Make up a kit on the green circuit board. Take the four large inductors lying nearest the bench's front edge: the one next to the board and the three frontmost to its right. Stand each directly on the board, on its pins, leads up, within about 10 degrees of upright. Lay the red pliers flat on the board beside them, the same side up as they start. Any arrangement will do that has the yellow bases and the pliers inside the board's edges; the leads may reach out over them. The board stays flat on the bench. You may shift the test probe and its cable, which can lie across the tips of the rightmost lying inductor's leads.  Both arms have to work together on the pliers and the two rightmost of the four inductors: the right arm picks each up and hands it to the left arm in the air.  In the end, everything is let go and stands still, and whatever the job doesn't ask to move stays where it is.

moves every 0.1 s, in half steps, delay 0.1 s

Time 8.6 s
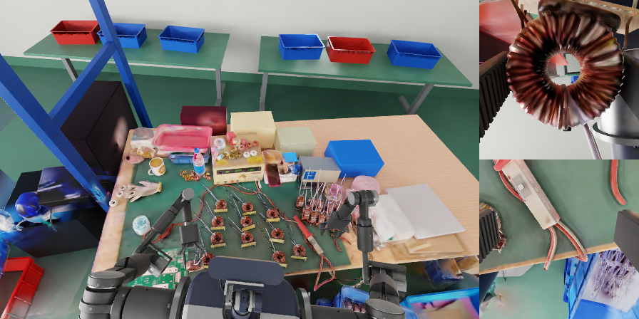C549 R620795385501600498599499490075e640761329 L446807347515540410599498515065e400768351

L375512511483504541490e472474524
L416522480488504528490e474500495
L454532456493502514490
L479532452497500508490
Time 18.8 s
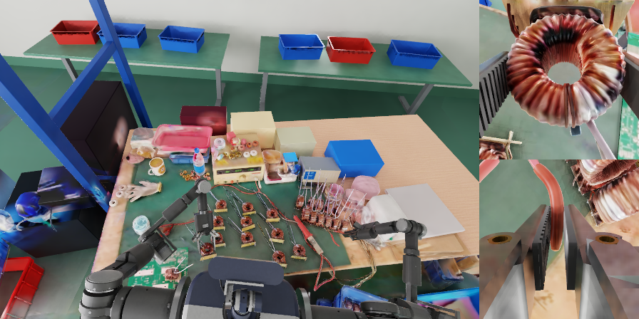C549 R642806394470591528569500573009e667759296 L467805367514571431413475457066e408758363

R383478530498484506492 L502494535486432533490
R380478527499486504492 L501494534486434533490
R378478526502488505492 L499494533484434533490
R378482520503488503492 L496494530483436534490
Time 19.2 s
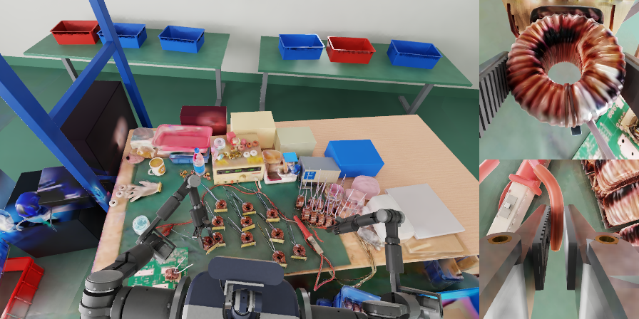C549 R618803399464590524561503579009e659762307 L467803374530569435454450426066e405759361

R378486516503488503492 L492496529483438534490
R376486513503490503492 L489496526481438536490
R376488507503492503492 L486498522478440537490e504516482
R375488504506492502492 L483498517476442538490e512514485
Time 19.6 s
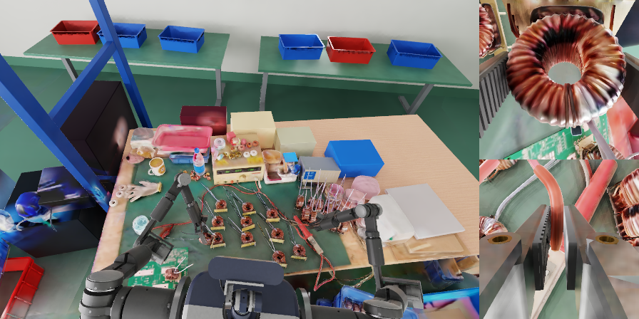C549 R594801401462590523557503582009e648766315 L464803380539571441509434426066e403762358

R375490500506492502492 L486498514474442537490
R374492495506494502492 L481500512471444539490
R375494493506494502492e445512523 L475500510469446538490
R373492493508494501492e445508523 L465502502469448540490
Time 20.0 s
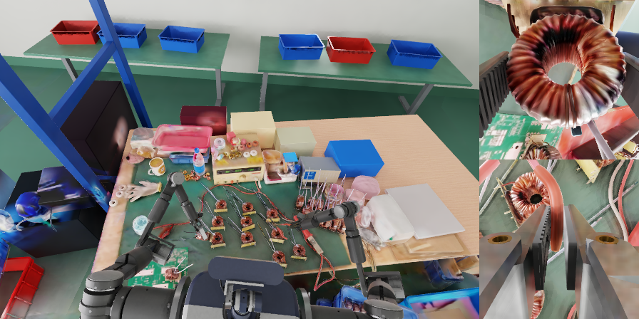C549 R569800400461589525554501584009e635769321 L460802383543571444557431455066e403763356

R377492494508494501492 L458504498470452542490
R373492493506494502492 L443508488470460547490
R373494493506494502492 L428510481472466549490
R373492493508494503492 L410512472474474554490
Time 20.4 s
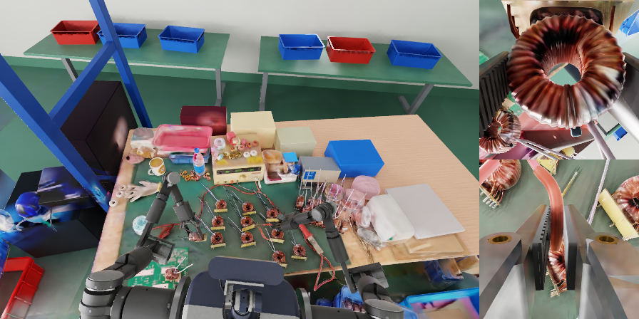C549 R545799399460587528552496586009e622771325 L449804380536572441587451492066e402764356

R374492491506494502492e434494525 L395516462473480558490e489500500
R376492490506494500492e435490528 L393520453473486556490e485504495
R381492494506494500492 L398522447475492553490
R396492493506496502492 L429530438483496536490
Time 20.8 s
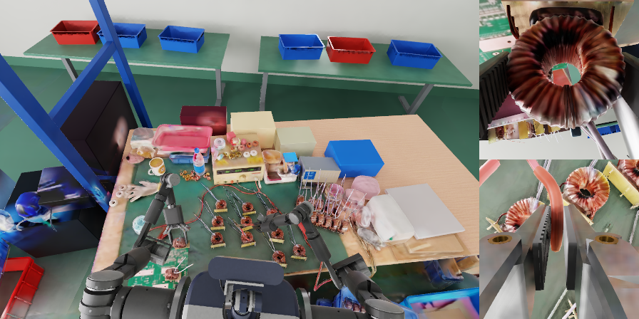C549 R521798398459586531549492587009e608770329 L427808371513570430599490509066e400766353

R414492492 L464536430491498518490
R443494494502496501492e472488513 L487530440497500508490
R463496495e491488514 L501522456
R487500500 L504512478e482510485
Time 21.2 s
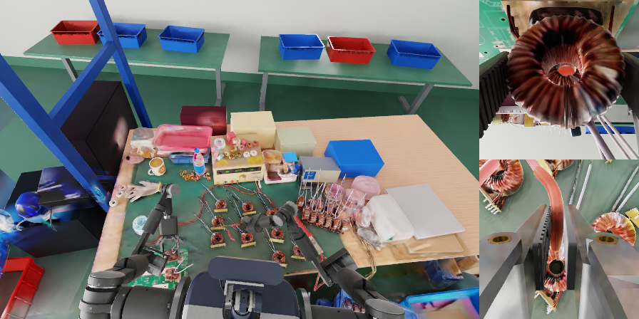C549 R508797397458585532548491587009e600769331 L422814360508569428599500510066e397771347

R496500501 L501504492e480498497
L494500500
hold
hold
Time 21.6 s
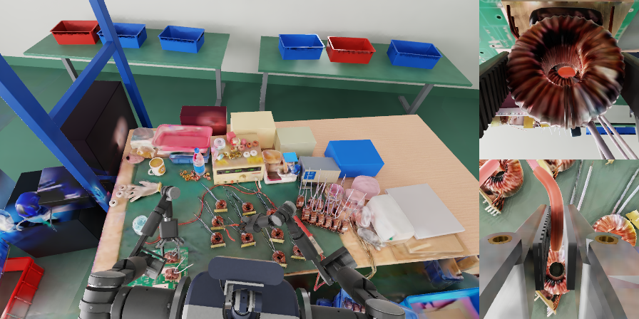C549 R507797397458585532548491587009e600768332 L423814359508568427599500510066e395772345

hold
L498508499
L498516499
L498518499
L498520499
L500516500e480494503
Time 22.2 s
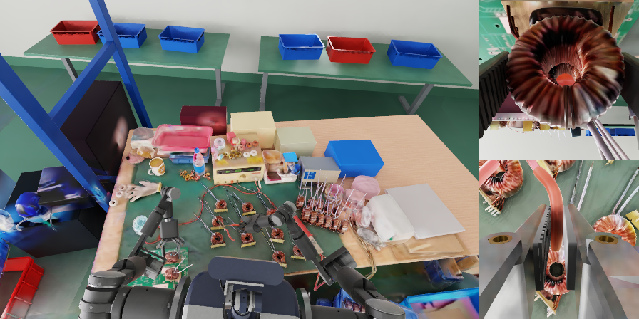C549 R507797397458585532548491587009e599768332 L423818359508569428599499510066e394772345

L498512499e477492505
L494508498
L498506499
L500502500498500499514
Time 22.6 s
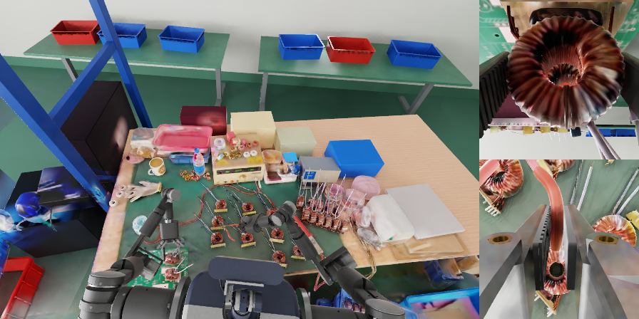C549 R507797397458585532548491587009e599768332 L423820359508569428599500510066e391771345

L498500499498498499510
L500500500500500500510
L500500500500500500507
hold
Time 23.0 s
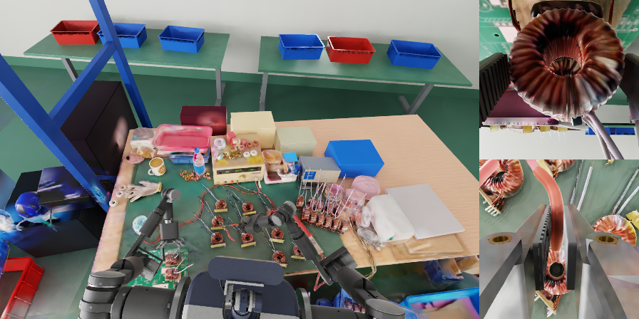C549 R507797397458585532548491587009e599768332 L422820359508568427599500511073e391771346

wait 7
L499490510
L499480521
L496464541
L495450556
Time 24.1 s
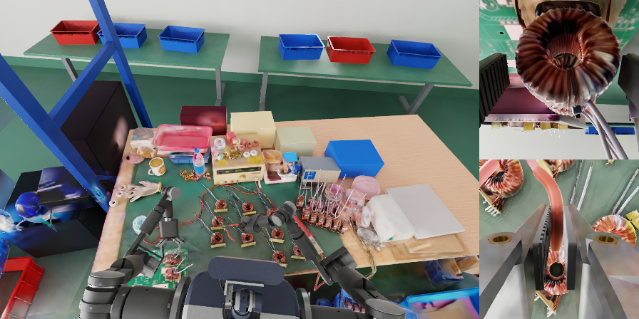C549 R507797397458585532548491587009e599768332 L421816363508567427599500510073e393768350

L529440561504498501467
L563438563506494502467
L599444557506492500475e559454555
L619448553506490500494e569452550
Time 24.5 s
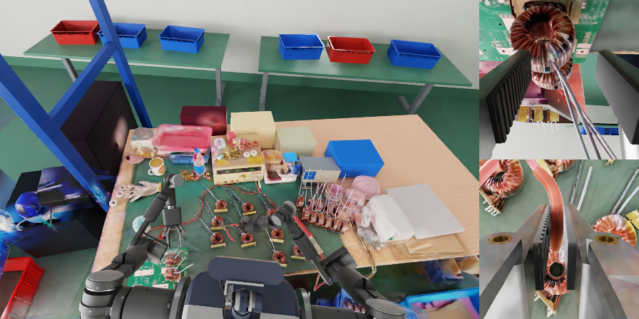C549 R507797397458585532548491587009e599768332 L432804374510569429599502515035e400759360

L624452551506490502505
L626454551508488503500
L629458550508486503500
L629460548508486503500
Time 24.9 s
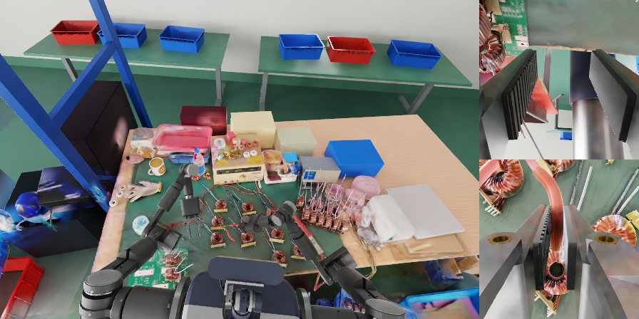C549 R507797397458585532548491587009e599768332 L458796385515573433597503525038e415748368

L627462548508486503500
L625464547509484503500
L605468538508486503500
L587474531506490502500
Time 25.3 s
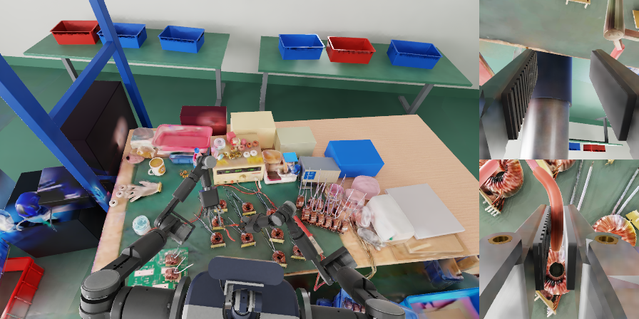C549 R507797397458585532548491587009e599768332 L482790394521577439593503537038e429736374

L556482520504494501500e523446519
L535486510502498501500e507462515
L510496508
L501498504
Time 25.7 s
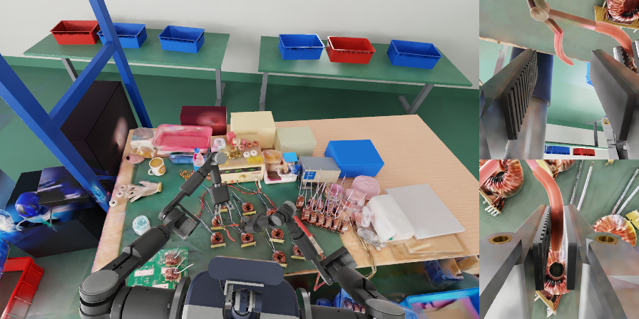C549 R507797397458585532548491587009e599768332 L491787397522578441592504540038e433728376

hold
hold
hold
L503510492501502496500
L501520485501504490500
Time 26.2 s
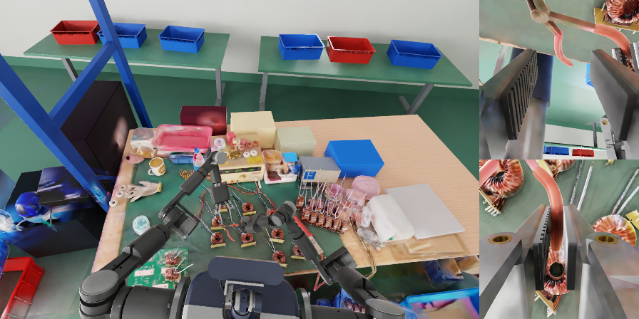C549 R507797397458585532548491587009e599768332 L491787397523578442592502539038e433729376

L502534477499506485500
L501542473500508483500
L504542472500506489500e469544487
L506538472e472534490
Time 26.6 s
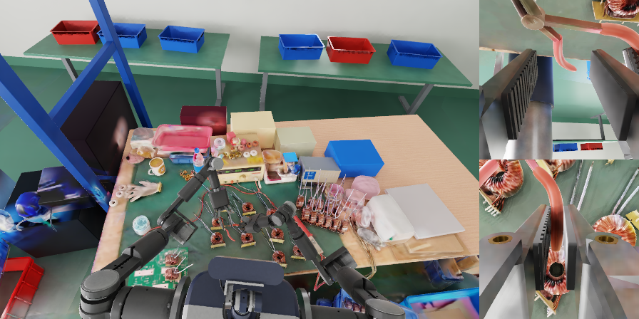C549 R507797397458585532548491587009e599768332 L493794392528575441594492534038e430737373

L500530481
L503520486
L503510492500500500462
L501504496500500500462e490500503
